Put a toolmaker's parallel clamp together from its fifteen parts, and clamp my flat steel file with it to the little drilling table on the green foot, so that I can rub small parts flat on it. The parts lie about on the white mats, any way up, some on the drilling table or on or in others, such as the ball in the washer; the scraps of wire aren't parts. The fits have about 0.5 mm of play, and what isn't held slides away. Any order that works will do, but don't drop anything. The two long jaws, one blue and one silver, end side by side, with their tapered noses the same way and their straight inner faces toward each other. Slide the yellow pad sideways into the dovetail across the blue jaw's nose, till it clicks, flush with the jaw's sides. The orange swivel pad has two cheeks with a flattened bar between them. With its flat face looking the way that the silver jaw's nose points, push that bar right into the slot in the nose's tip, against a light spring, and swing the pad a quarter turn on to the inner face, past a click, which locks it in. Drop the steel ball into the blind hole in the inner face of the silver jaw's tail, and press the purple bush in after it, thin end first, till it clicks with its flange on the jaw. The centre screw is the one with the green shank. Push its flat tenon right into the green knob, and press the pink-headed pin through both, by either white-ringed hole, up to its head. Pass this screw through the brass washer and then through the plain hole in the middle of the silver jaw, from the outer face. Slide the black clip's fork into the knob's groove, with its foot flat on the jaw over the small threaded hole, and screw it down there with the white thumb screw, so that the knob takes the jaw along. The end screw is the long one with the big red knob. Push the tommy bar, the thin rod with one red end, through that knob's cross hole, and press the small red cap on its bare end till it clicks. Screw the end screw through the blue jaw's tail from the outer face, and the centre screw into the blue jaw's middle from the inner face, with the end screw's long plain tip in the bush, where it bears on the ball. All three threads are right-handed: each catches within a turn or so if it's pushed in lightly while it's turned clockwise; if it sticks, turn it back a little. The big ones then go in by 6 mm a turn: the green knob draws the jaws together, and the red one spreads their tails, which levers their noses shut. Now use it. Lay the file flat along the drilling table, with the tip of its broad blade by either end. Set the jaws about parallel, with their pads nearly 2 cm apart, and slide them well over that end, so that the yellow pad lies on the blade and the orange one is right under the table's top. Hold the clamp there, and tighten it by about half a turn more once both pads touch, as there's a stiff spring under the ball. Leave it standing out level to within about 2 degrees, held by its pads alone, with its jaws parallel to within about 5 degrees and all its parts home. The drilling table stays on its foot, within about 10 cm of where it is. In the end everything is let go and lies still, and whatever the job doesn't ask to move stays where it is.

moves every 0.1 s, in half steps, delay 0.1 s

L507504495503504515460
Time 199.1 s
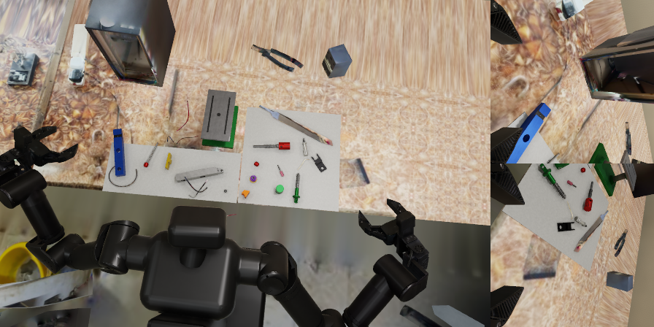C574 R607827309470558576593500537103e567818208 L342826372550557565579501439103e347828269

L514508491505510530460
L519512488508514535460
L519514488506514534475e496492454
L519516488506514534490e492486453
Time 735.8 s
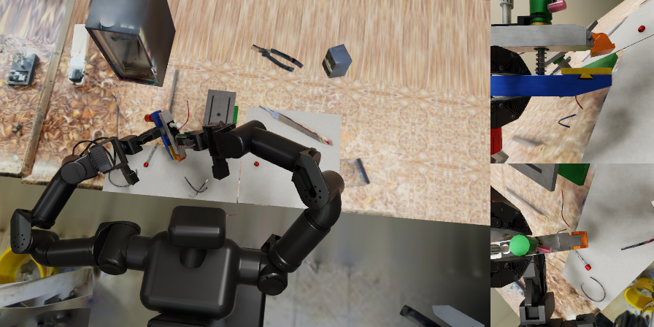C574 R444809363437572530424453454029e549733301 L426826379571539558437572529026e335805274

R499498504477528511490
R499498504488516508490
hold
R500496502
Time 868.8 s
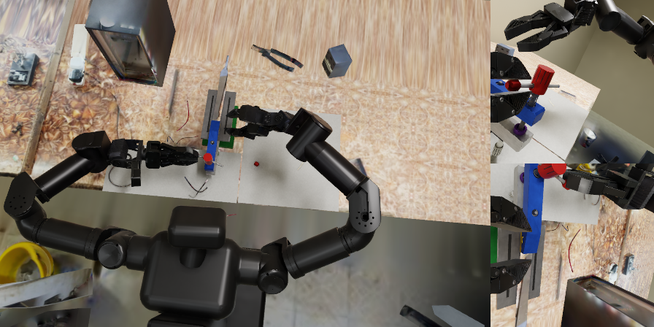C574 R485802373428564526517480596039e580753286 L459809345598519500483587453016e336782294

R521526497500500510500
R521526497500500510500
R520528492498504508500
R519528488496506507500
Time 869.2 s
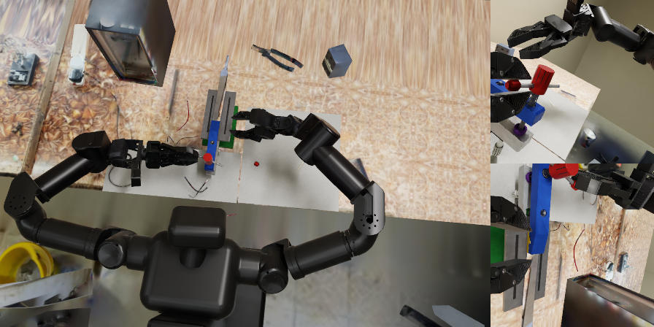C574 R489806373424559527519481596039e583759283 L459809345598519500483587453016e336782294

R517526488496504507500
R519526490497504505500
R519524490497506505500
R519524490499506506500
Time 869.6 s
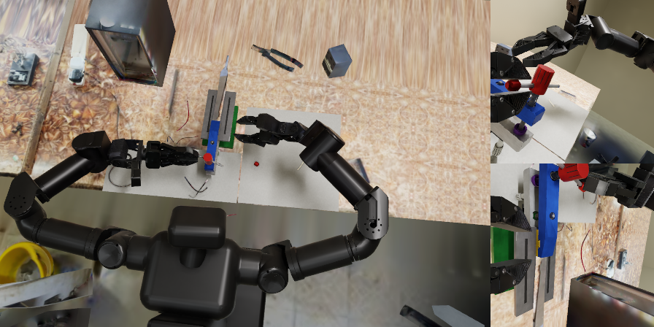C574 R492811371422556528523483596039e586763280 L459809345598519500483587453016e336782294

R519526490499506506500
R517522489497504505500
R515522489497504505500
R515522487497506503500
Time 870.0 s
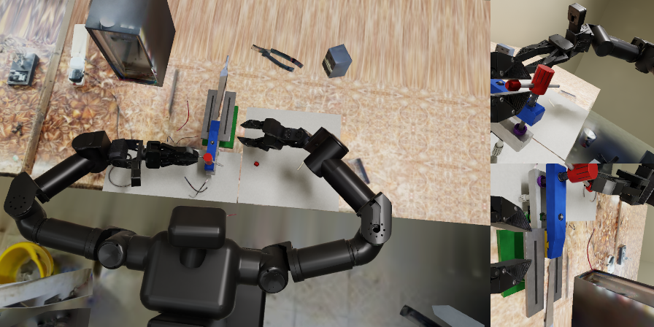C574 R495815370421554531527485595039e588767276 L459809345598519500483587453016e336782294

R516526485497508503500
R516524485497508503500
R518526486495506503500
R518524486497506503500
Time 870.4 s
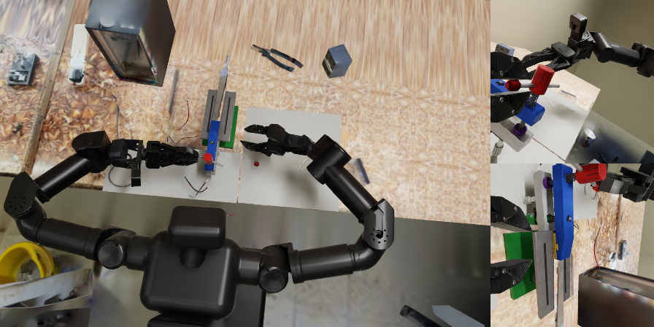C574 R499819367422552534532487594039e590770271 L459809345598519500483587453016e336782294

R516524485497508505500
R513520487497506505500
R513520487497506503500
R514522485498508502500
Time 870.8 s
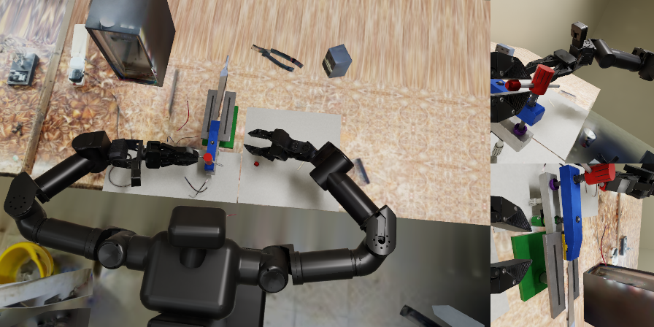C574 R502823365422551536536490593039e592773267 L459809345598519500483587453016e336782294

R514524483496508501500
R514524483495508503500
R516524483497508503500
R516526483497508503500
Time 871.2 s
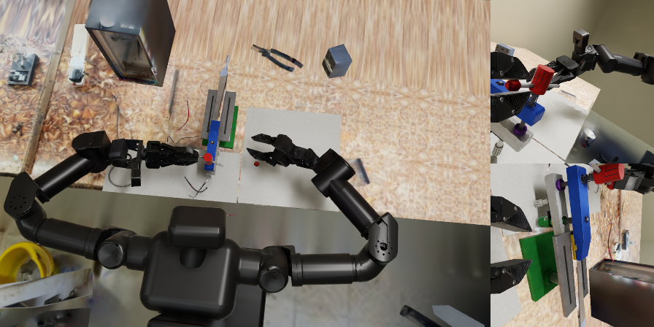C574 R505827362423550540542492591039e593776262 L459809345598519500483587453016e336782294

R514524483497508503500
R511520486498506502500
R512520484498506502500
R512520484498508502500
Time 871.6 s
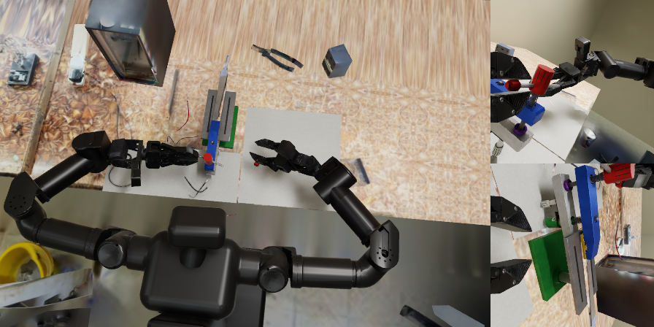C574 R507831360425550543546494588039e594779257 L459809345598519500483587453016e336782294

R513524480495508503500
R513522480497508503500
R514524483498508502500
R512524482498508502500
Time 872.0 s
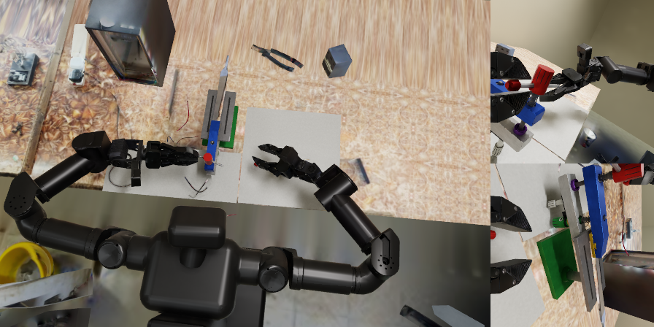C574 R510835357427550546551496586039e594782251 L459809345598519500483587453016e336782294

R512522482498508502500
R512520482498506502500
R510518484498504502500
R507516485498504502500
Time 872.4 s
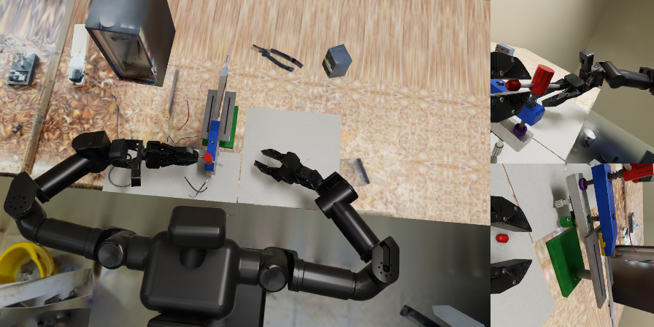C574 R513839354429550549555497583039e594785246 L459809345598519500483587453016e336782294

R507514487498504502500
R507514487498506502500
R507514487
R505512489
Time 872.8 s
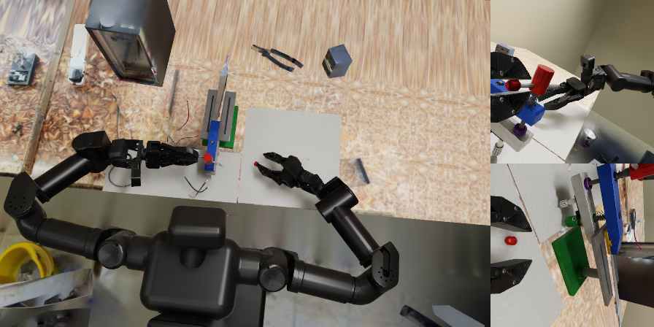C574 R514842352430550551558498581039e593787243 L459809345598519500483587453016e336782294

R504510491500502502500
R504510491498504502500
R504510491
R504506493
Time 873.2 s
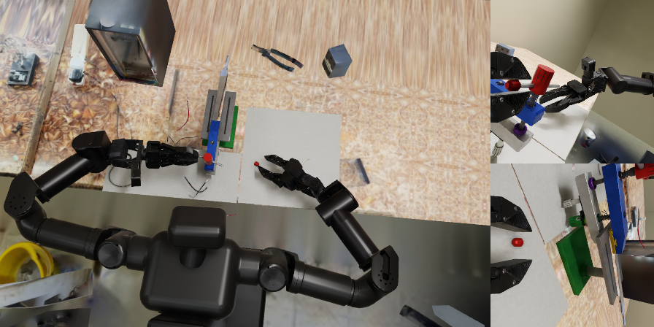C574 R515844350431550552559499580039e593788240 L459809345598519500483587453016e336782294

R504506493500502500500
R502508492
R502508492500502502500
R504506493
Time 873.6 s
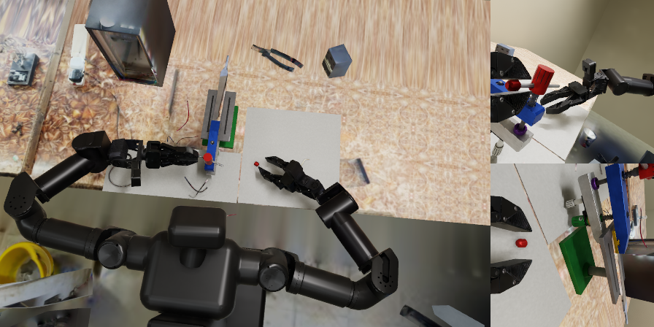C574 R516845349431550553560499580039e592789239 L459809345598519500483587453016e336782294

R504508493498504500500
R502508492
R502504492
R503504495500502502500
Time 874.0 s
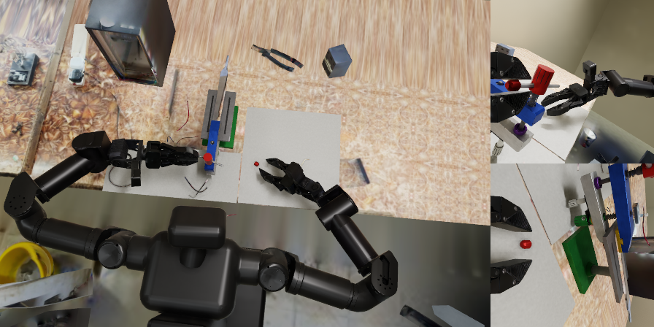C574 R517847348432550554562499579039e592789237 L459809345598519500483587453016e336782294

R503506495
R501506494
R501504496
hold
